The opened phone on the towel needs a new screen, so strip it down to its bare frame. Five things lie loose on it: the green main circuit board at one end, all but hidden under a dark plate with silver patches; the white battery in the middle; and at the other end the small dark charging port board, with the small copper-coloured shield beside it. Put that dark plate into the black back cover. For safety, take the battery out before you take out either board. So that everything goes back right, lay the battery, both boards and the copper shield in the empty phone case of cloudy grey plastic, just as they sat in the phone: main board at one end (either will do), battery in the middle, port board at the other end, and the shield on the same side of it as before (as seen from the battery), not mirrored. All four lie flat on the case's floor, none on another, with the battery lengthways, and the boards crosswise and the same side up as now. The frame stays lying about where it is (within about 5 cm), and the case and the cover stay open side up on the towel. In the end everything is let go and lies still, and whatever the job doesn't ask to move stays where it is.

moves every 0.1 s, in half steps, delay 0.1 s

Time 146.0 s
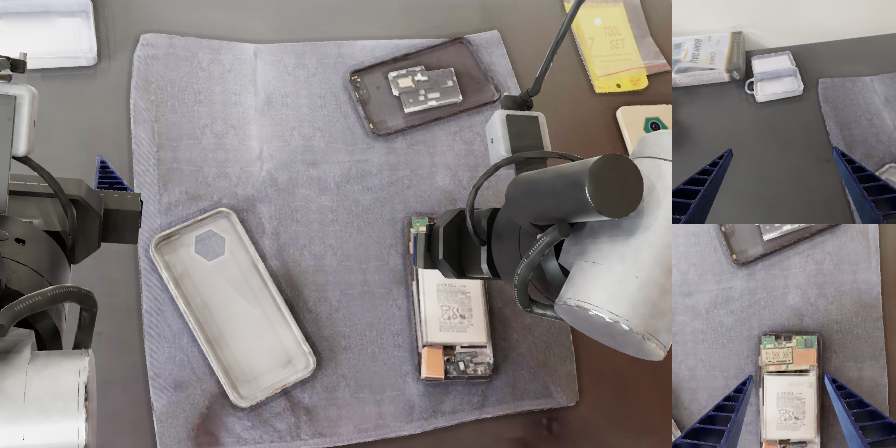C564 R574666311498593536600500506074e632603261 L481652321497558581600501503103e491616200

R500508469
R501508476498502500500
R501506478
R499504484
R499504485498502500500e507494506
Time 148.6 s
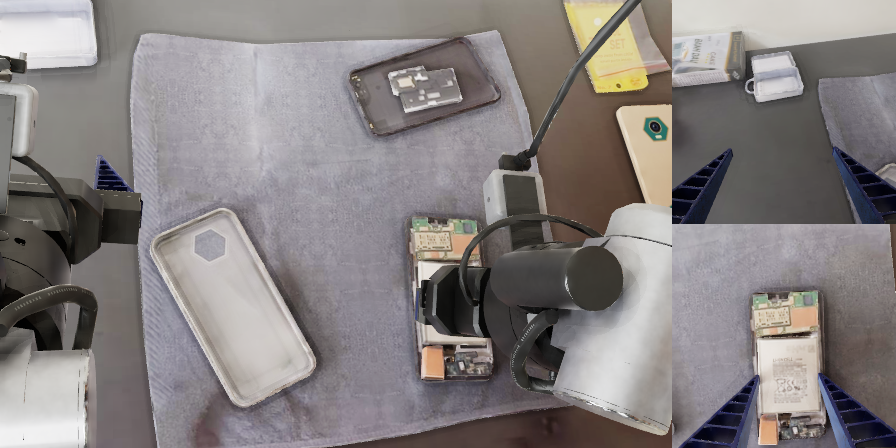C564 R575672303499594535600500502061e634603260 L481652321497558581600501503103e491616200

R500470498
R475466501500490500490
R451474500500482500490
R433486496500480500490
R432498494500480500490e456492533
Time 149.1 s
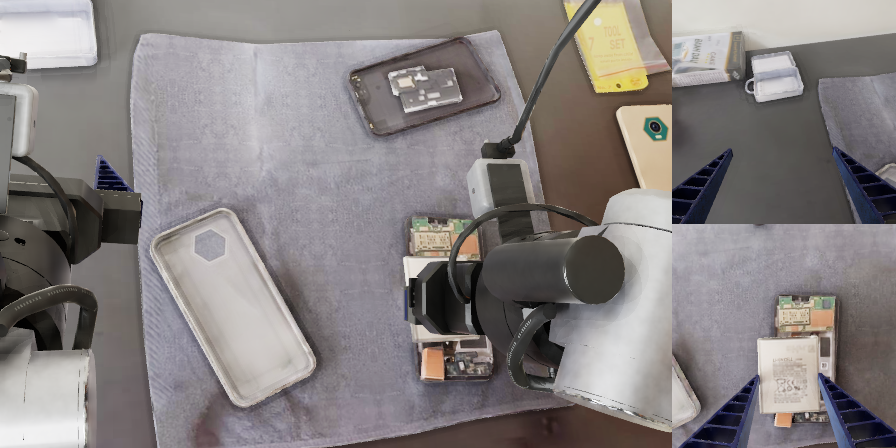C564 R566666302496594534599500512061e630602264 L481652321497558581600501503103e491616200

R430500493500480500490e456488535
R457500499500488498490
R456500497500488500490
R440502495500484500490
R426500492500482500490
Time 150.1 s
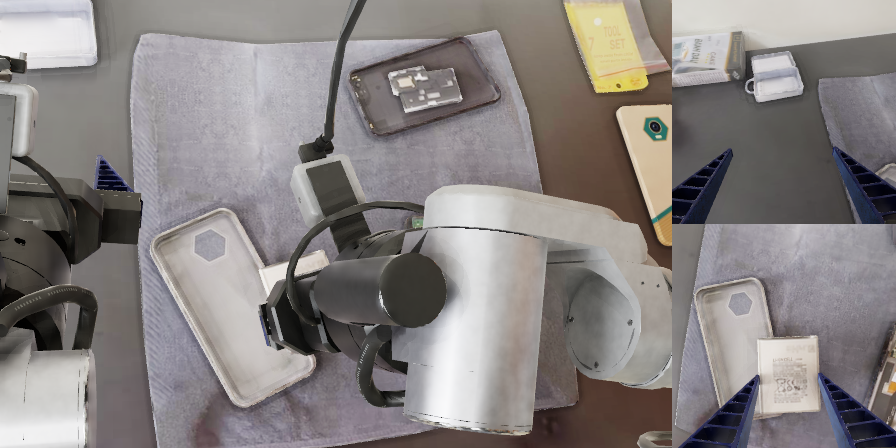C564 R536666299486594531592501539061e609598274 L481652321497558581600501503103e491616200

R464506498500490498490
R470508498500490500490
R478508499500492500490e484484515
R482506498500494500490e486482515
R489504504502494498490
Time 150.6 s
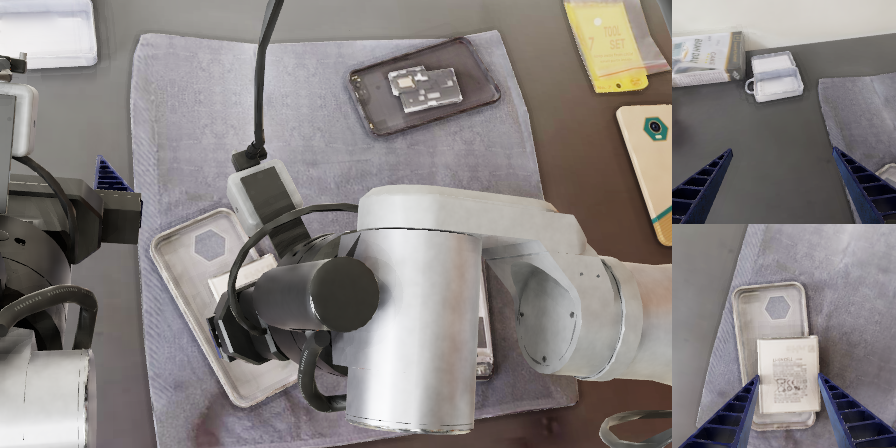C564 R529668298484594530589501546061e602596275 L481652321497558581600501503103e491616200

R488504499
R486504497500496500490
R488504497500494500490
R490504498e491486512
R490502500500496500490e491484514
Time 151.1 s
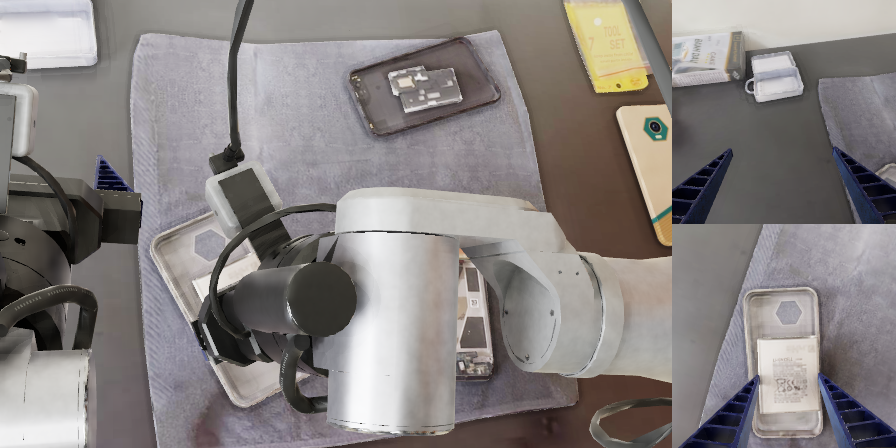C564 R526669297483594529587501549061e600595276 L481652321497558581600501503103e491616200

R497500503
hold
hold
hold
R502506500
R500510500
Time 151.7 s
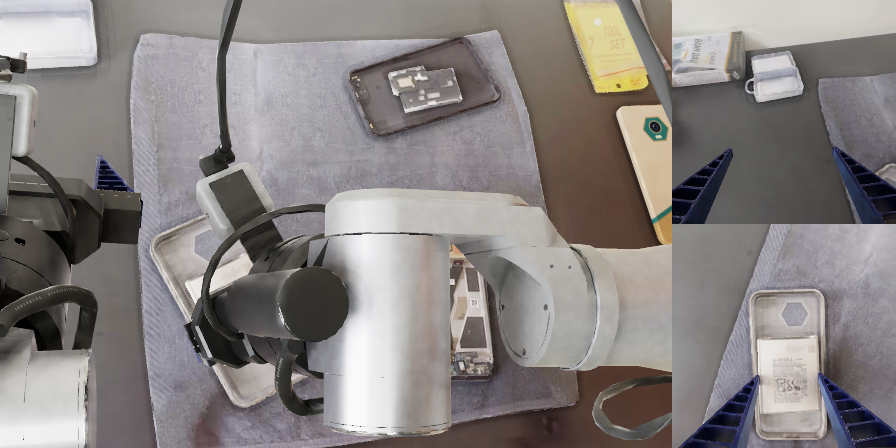C564 R525669298482594530586500551061e599593277 L481652321497558581600501503103e491616200

R502510500
R500508500
R500506500500500500514
R498504498500500500510e497492505
R498502498500500500505e496492507
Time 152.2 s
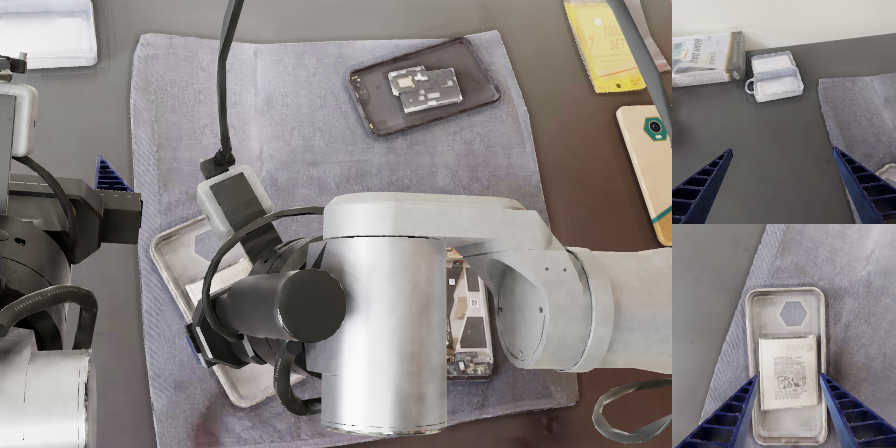C564 R525671297482594529586501551071e599593277 L481652321497558581600501503103e491616200

hold
hold
hold
R521486509500508500500
R539472517502516500500
R550474523503518503500
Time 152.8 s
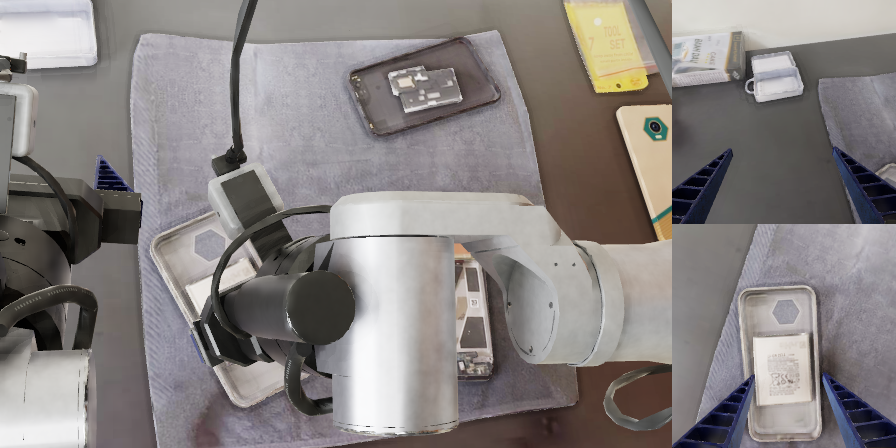C564 R530668300485594531589499545070e603592279 L481652321497558581600501503103e491616200

R556484524503516503500
R557490522502514502500
R555494522502514502500
R560496525504516501500
R557498522504514501500
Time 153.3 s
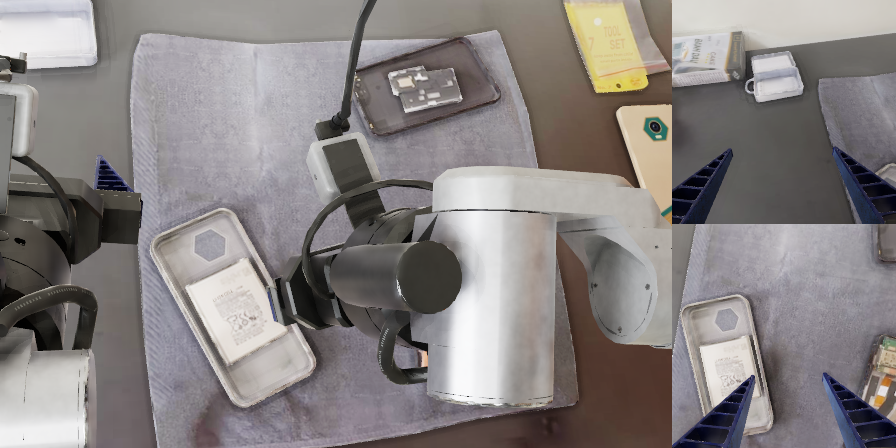C564 R546666306488593536595499532070e616591280 L481652321497558581600501503103e491616200

R555498522502514502500
R560498525502516502500
R556498524502516500500
R552500524504514501500
R550502523503514503500
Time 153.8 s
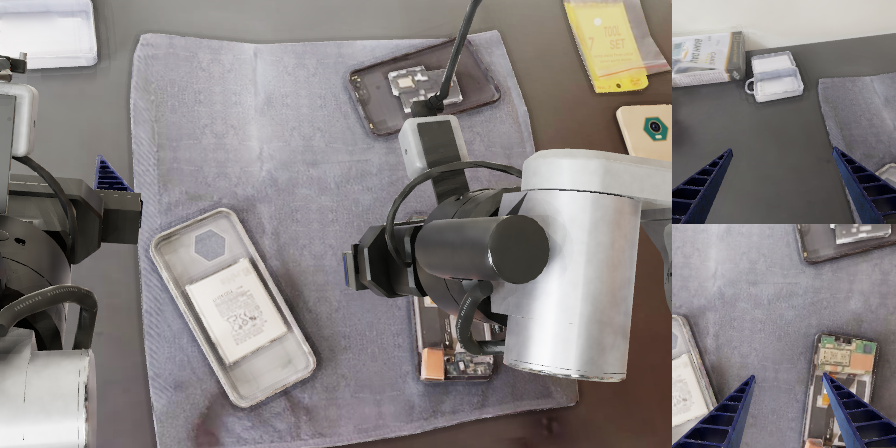C564 R561666313493592539598499519070e627590278 L481652321497558581600501503103e491616200

R547504518502512502500
R534502515502508500500
R526504512502508500500
R520504510502508500500
R519506508502508500500
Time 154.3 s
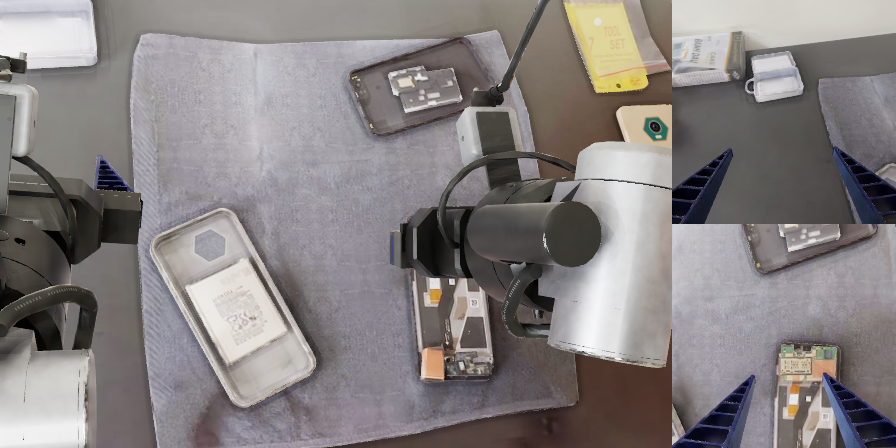C564 R570667316496591541599500510070e633589276 L481652321497558581600501503103e491616200

R514504509502506500500
R515504507500506500500
R513502507
R511504506502504500500
R511504504502506500500
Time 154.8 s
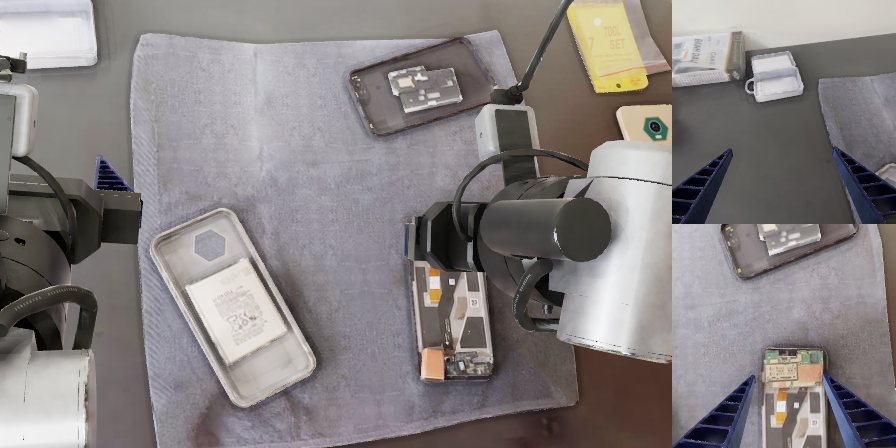C564 R573668318498591542600500506070e635589276 L481652321497558581600501503103e491616200

R509504504
R505502503
R502500502
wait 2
R502508502490500500500
R500520502480500500500
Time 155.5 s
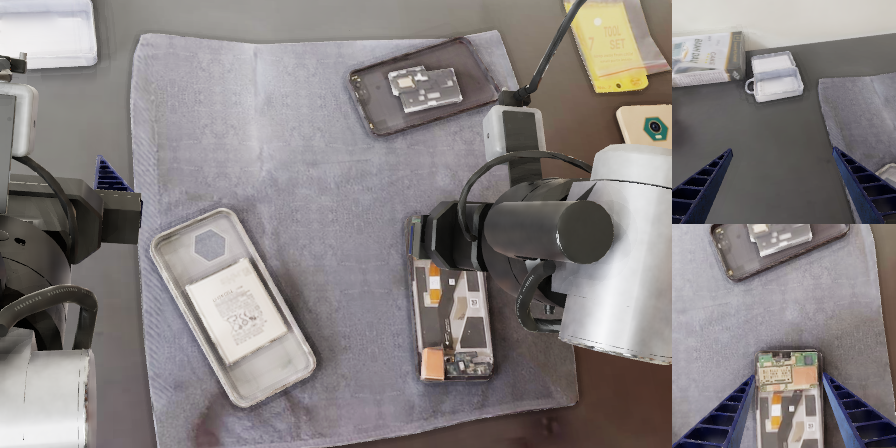C564 R575670317499592539600500505070e635590275 L481652321497558581600501503103e491616200

R498514508488502499500
R499508506
R498504500500500500485
R498500498500500500485
R498500498500500500492
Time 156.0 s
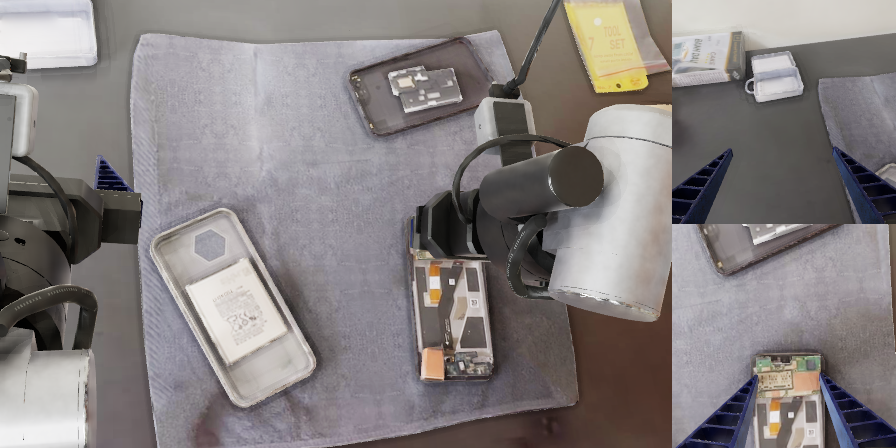C564 R575672319499594534600500503063e634589277 L481652321497558581600501503103e491616200

R498502498500500500492
R498502498500500500492
R498486498
R498468498
R474464498500492502490
R452472496500484502490
R434486492500482500490
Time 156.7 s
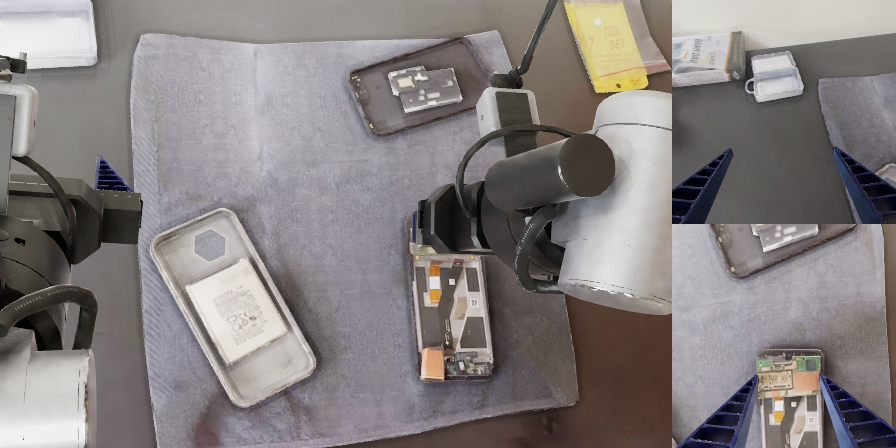C564 R570666318497594534600500508063e631588278 L481652321497558581600501503103e491616200

R429496489500484500490
R431500489500484500490
R434500492500484498490
R430502491500484498490
R432502492500486500490
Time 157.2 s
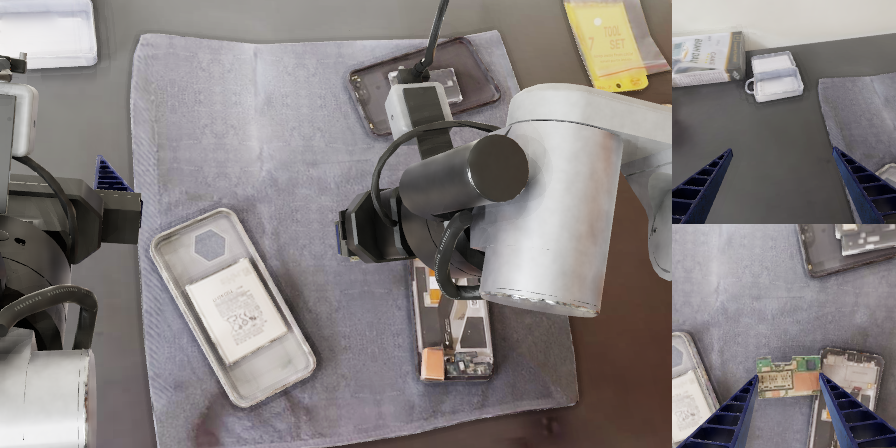C564 R552666315492594533597500523063e618589281 L481652321497558581600501503103e491616200

R432500494500486500490
R430500493500484500490
R430500491500484500490
R433504490500486498490
R437504490500486498490
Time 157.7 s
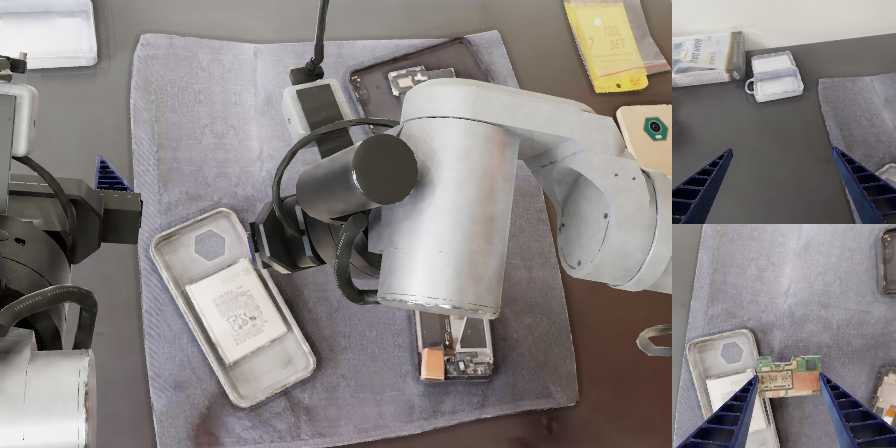C564 R533666313488594532593500536063e604588282 L481652321497558581600501503103e491616200

R446504493500488500490
R460504496500492500490
R468508495500492500490
R472508496500492500490
R478508495500494498490
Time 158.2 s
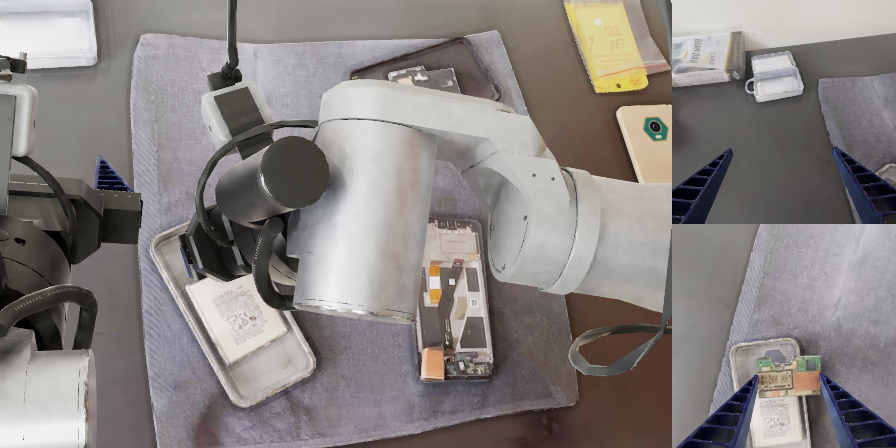C564 R523667312485594531590500544063e594587281 L481652321497558581600501503103e491616200

R482506496500494498490
R486504497e486484507
R488504497500496500490e488482510
R489502502500494500490
R490504500
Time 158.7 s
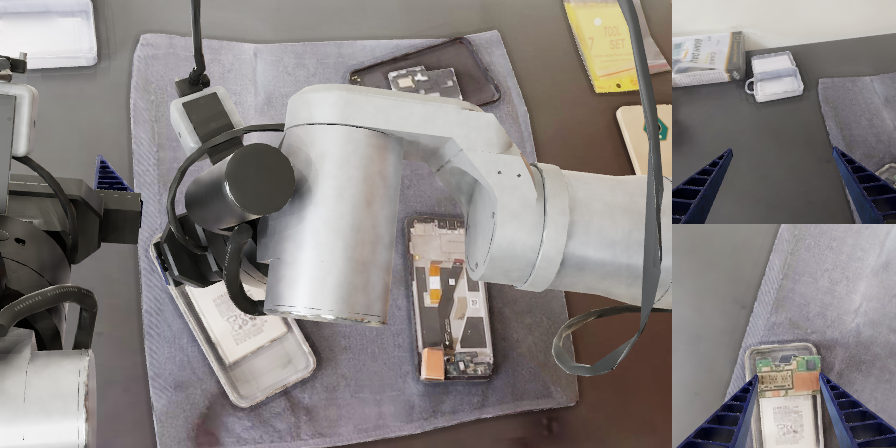C564 R519669312483594530588500548063e590585281 L481652321497558581600501503103e491616200

R486502497500496500490
R491502496
hold
Re497490505
Re497490505
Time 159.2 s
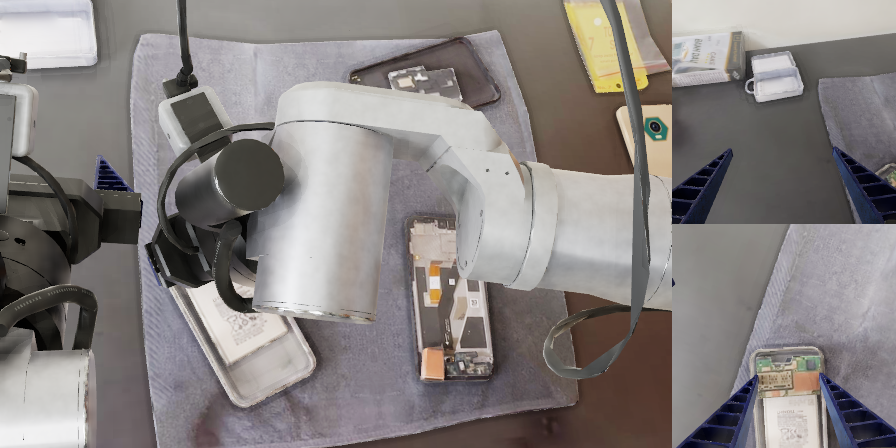C564 R517669311483594529587501549063e589585281 L481652321497558581600501503103e491616200

hold
hold
hold
R500504502
R497508503
R496508499
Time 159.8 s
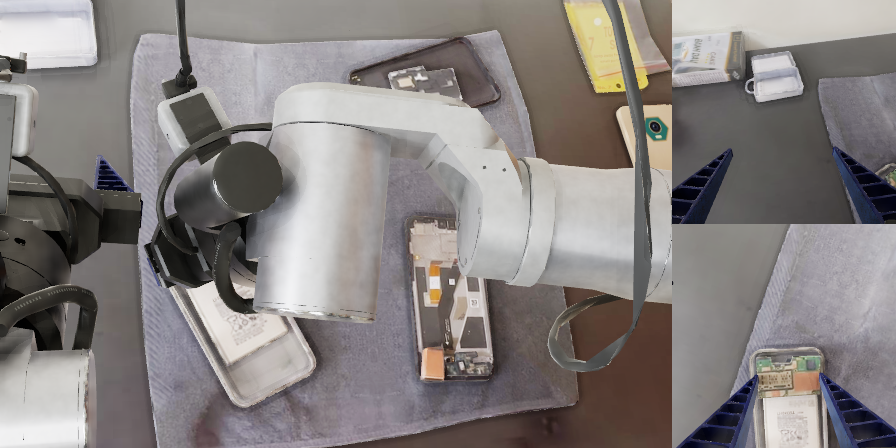C564 R517670312483594530587500549063e588584282 L481652321497558581600501503103e491616200

R498508498
R500504498500498500514
R500502498500498498510e497492503
R498500498500500500505e495492503
hold
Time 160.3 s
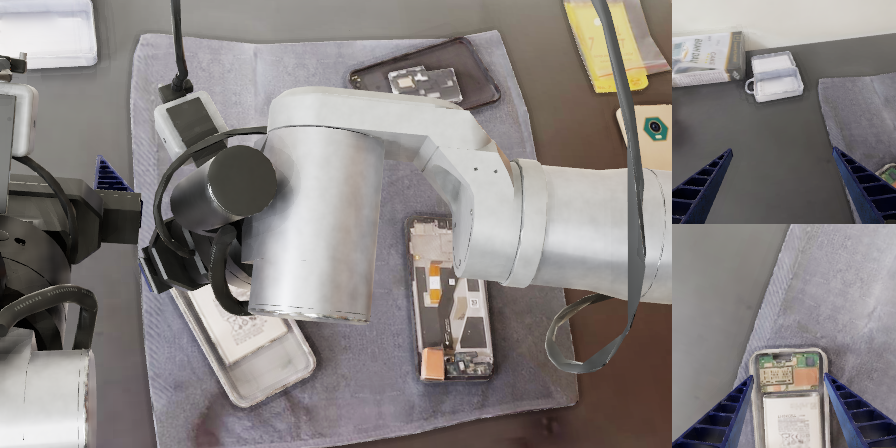C564 R517671312483594530587500549072e588583282 L481652321497558581600501503103e491616200

hold
hold
R514488493500486498488
R530474486498474498488
R547474480498470500482
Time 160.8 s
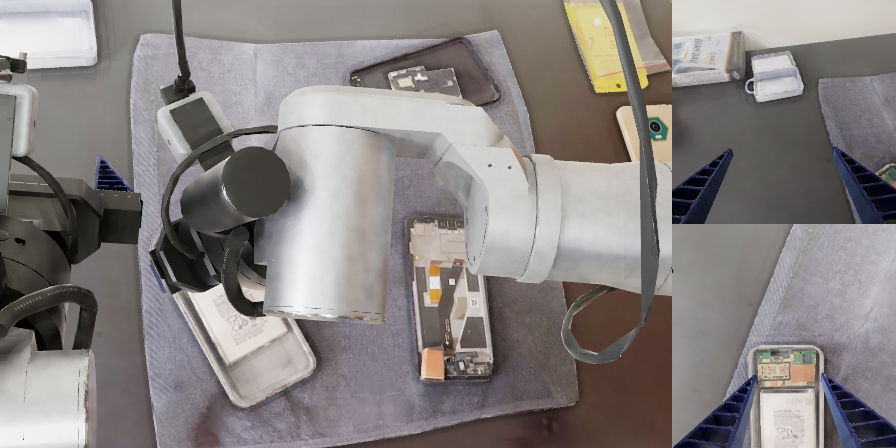C564 R520668311481594527582500557061e593582284 L481652321497558581600501503103e491616200

R555482473498466500488
R540494476498478498494
R538498475498478500487
R555500471498468500488
R545502481498480498494
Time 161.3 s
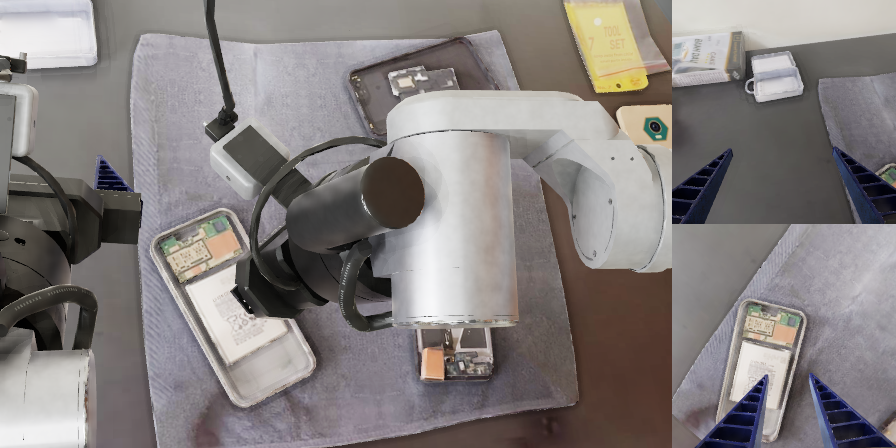C564 R534666305476595521565500576038e608580288 L481652321497558581600501503103e491616200

R538500475498478498500
R553500471498468498500
R543502479498480498500
R540500478498480500500
R553500473498468500500
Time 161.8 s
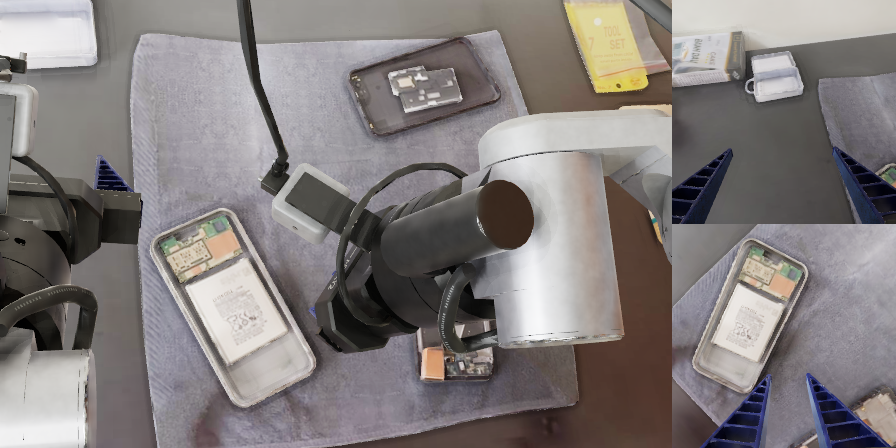C564 R544665300473595515547500588037e621576288 L481652321497558581600501503103e491616200

R543504481498480498500
R540500478498480498500
R553498473498470498500
R543502479498480498500
R535504481498482498500
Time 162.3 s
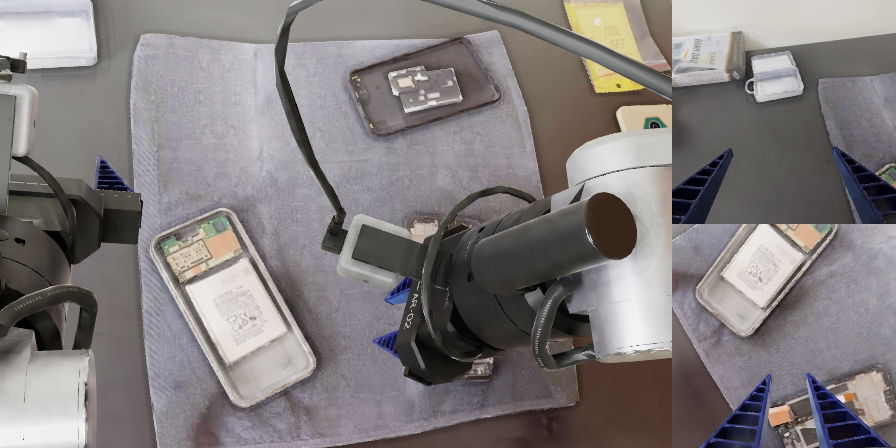C564 R557666295473596508527500596037e633572287 L481652321497558581600501503103e491616200

R537504481498478498500
R539506482500482498500
R528504484500486500500
R521506486498486500500
R516508491498488500500
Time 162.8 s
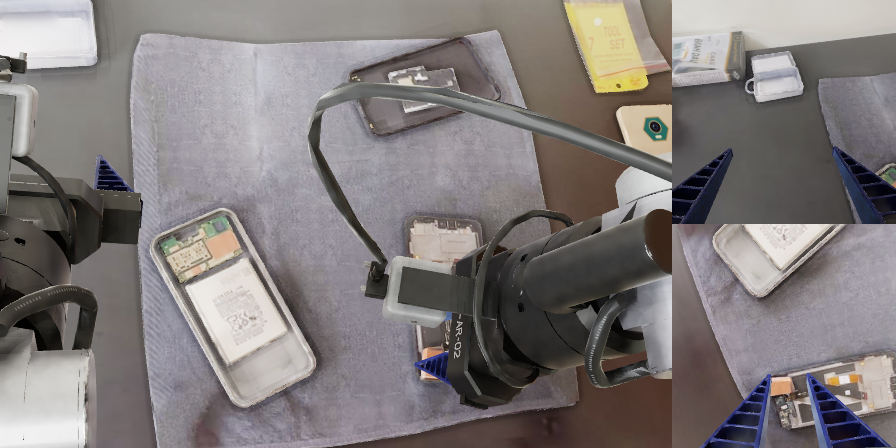C564 R565667291473596503511500599037e639569286 L481652321497558581600501503103e491616200

R516508493500490498500
R515508495500490498500
R511506494500490500500
R511506494500492500500
R512506492500492498500
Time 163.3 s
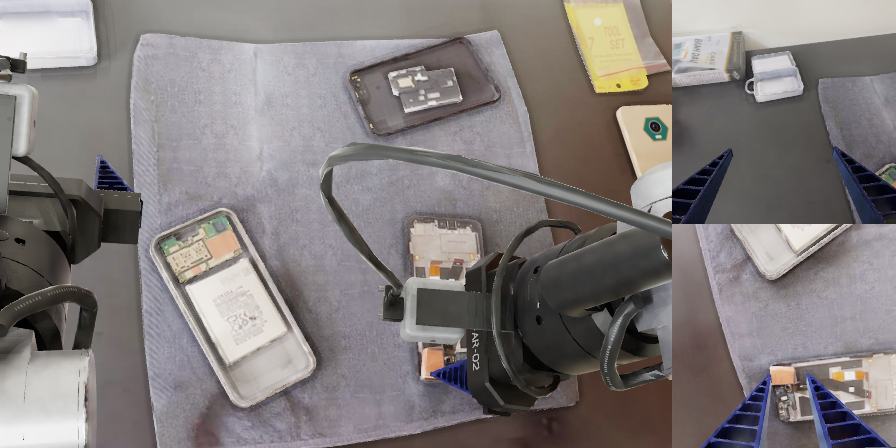C564 R568668289474596501502500600037e641569285 L481652321497558581600501503103e491616200

R510504494500494498500
R505502497
hold
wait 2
R500510498500494500500
R499518496500488500500
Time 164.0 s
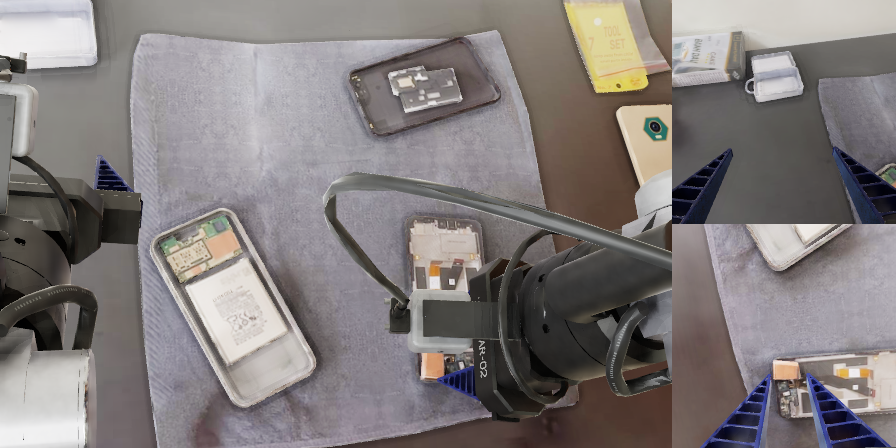C564 R569669288474597500498499600037e641569285 L481652321497558581600501503103e491616200

R501516496498494500500
R500512498
R500506500500500500482
R500502500500500500482
R500500500500500500491
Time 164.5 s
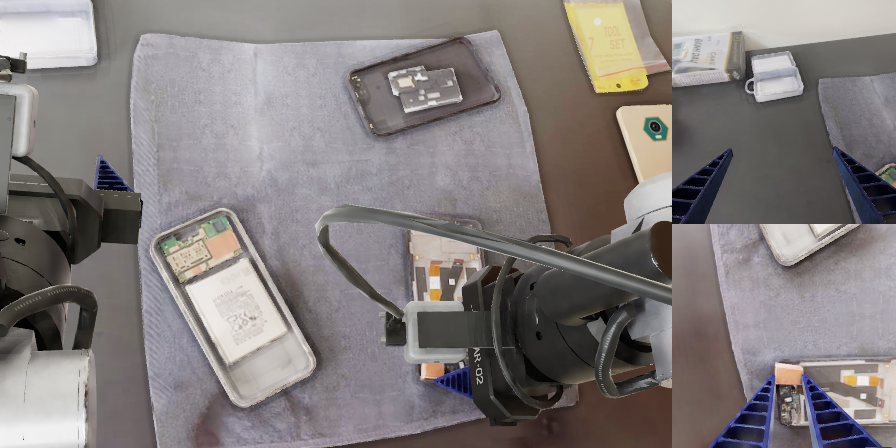C564 R569672288474597499495500600028e641569285 L481652321497558581600501503103e491616200

R500500500500500500492
R498500500500500500492
hold
R500484500
R500468500
R477468501502490500490
R455476499502480502490
R437486497500478502490
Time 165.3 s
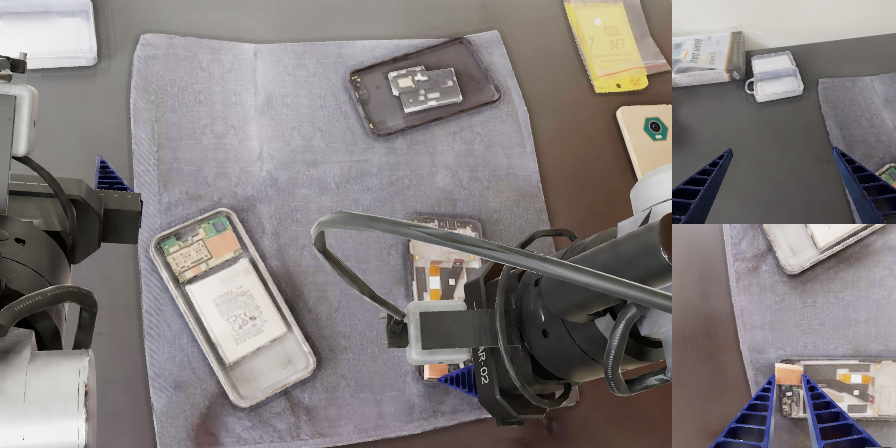C564 R566667286474597496487500599028e637568287 L481652321497558581600501503103e491616200

R431494499500480500490
R435496498502484500490
R437498497502484500490
R431498495500480500490
R437498499500482500490
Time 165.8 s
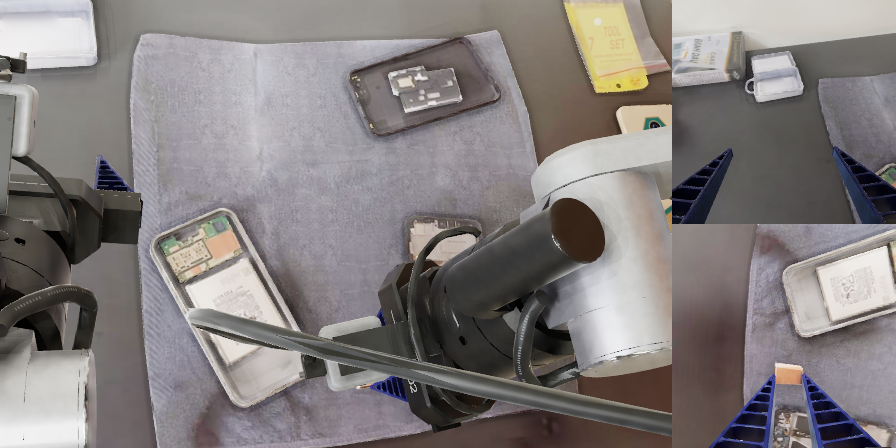C564 R549666284476597491469501595028e623570291 L481652321497558581600501503103e491616200

R440500501502484500490e447516501
R441502498502486500490e447518497
R448502495500488502490
R461502500500490500490
R467502501500492500490
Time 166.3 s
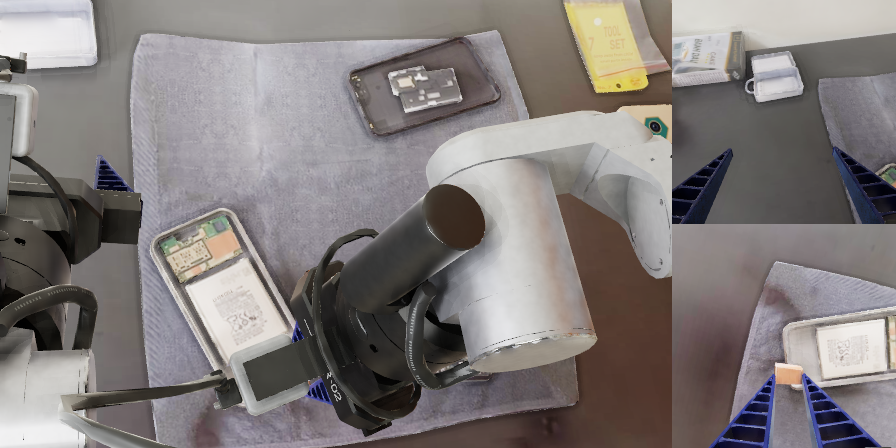C564 R536667283477597489457500590028e610573291 L481652321497558581600501503103e491616200

R471504500500490500490
R477504501502492500490
R481504502502494500490
R485504501
R488502499500496500490
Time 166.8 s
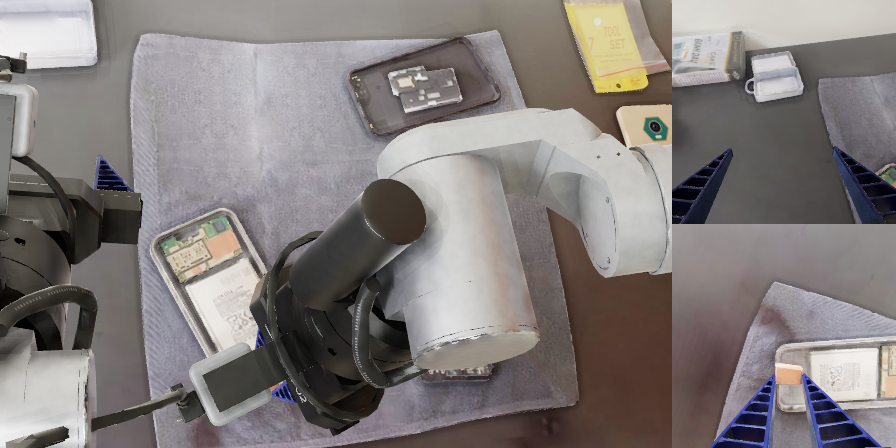C564 R530668283478597488451500587028e604574290 L481652321497558581600501503103e491616200

R488502499500494500490
R487504501500496500490
R490504500500496500490
R494502501
hold
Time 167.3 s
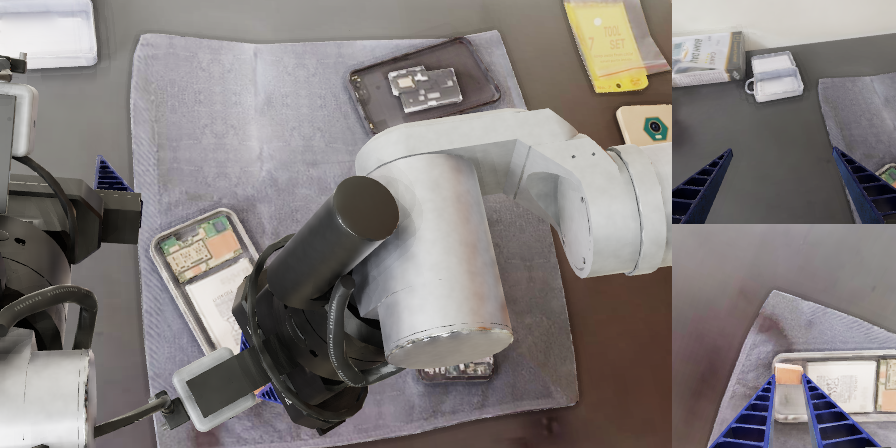C564 R528669282478597487448500585028e601575290 L481652321497558581600501503103e491616200

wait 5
R498502498
R498506498
R500508498
R502510500
R500506500500500500514
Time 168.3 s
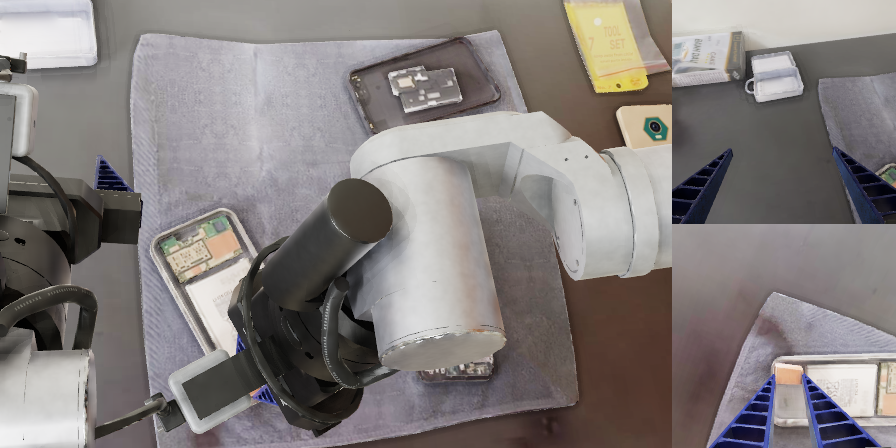C564 R527670282478597487447500585028e600575289 L481652321497558581600501503103e491616200

R500504500500500500510
R500502500500500500505
hold
hold
hold
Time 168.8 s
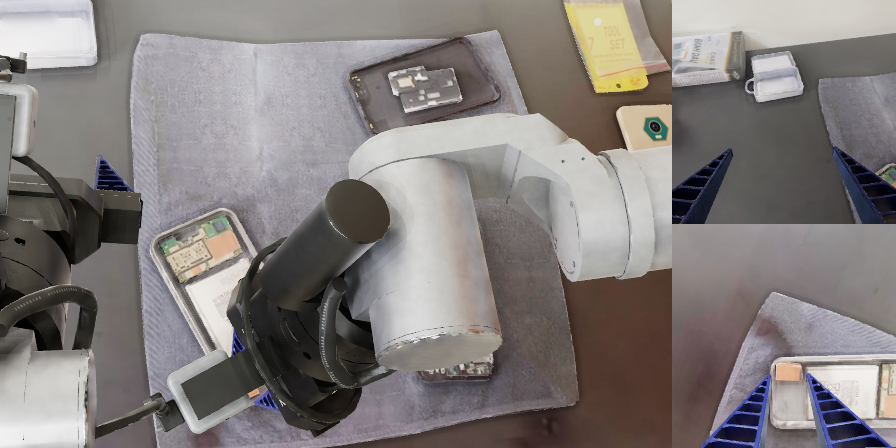C564 R527671282478597487448500585037e602575290 L481652321497558581600501503103e491616200

R526486504500510498500
R548472506500520498500
R562476507502518498494
R564484506502516498494
R571490505501516496500
R547494502498510498500
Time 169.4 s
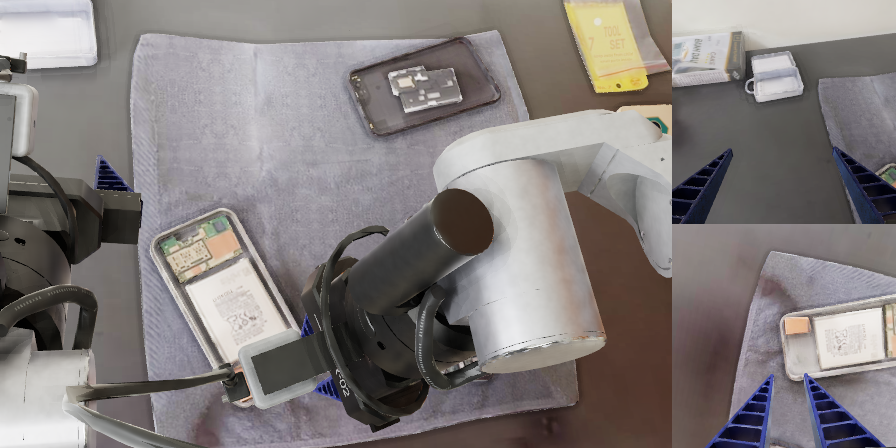C564 R543666285479597492463500593032e615571291 L481652321497558581600501503103e491616200

R547498502500510498500
R562498505500514498500
R572500505500516498500
R547500502500512498500e546504487
R547502500498510498500e542504486
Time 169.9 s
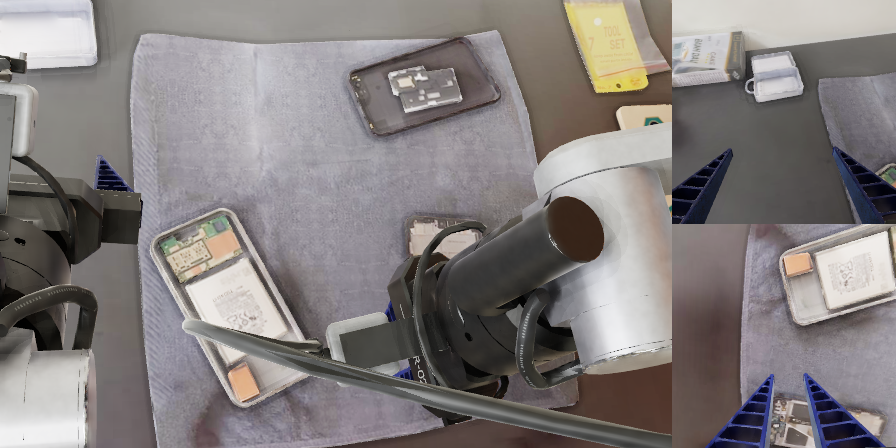C564 R558666286481598495474500597032e628569290 L481652321497558581600501503103e491616200

R554502505500514500500
R558504508500516498500
R547504502498512498500
R538504502500510498500
R533506501500510498500
